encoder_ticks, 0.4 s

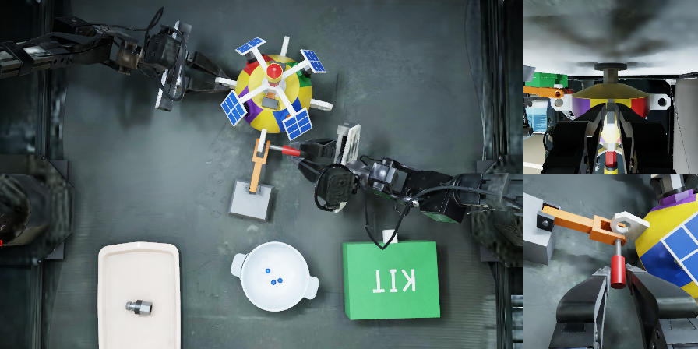R joints -9 12 54 16 -45 -35, 104 -45 57, 31 86 -40, 89 -12 44, 13. L joints 56 25 34 81 -65 -31, 227 82 62, -22 -93 -29, 97 -23 0, 8. Camera -2 2 907, 8 1 -100, 0 -100 -1
1943,2187,2666,2224,1539,1648,13,2688,2336,2439,2967,1313,1690,8

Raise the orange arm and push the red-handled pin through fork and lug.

2003,2173,2661,2377,1522,1446,0,2689,2335,2439,2968,1313,1690,0
